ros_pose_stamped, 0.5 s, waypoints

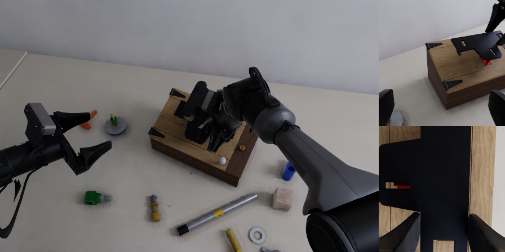R 435 -54 144, 40 16 -90, 89 -28 35, 44. L 335 216 175, 74 -62 -25, -64 -77 0, 93. Camera 9 -63 697, 59 12 -80, 20 -98 0
right_pose: {position: {x: 0.4345, y: -0.0535, z: 0.1443}, orientation: {x: 0.770, y: 0.598, z: 0.214, w: 0.061}}
right_gripper: {position: 0.0438}
left_pose: {position: {x: 0.3346, y: 0.2164, z: 0.1750}, orientation: {x: 0.742, y: -0.272, z: 0.577, w: 0.209}}
left_gripper: {position: 0.0933}

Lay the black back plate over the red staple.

right_pose: {position: {x: 0.4388, y: -0.0547, z: 0.1343}, orientation: {x: 0.770, y: 0.597, z: 0.216, w: 0.060}}
right_gripper: {position: 0.0000}
left_pose: {position: {x: 0.3343, y: 0.2153, z: 0.1750}, orientation: {x: 0.740, y: -0.271, z: 0.579, w: 0.207}}
left_gripper: {position: 0.0931}
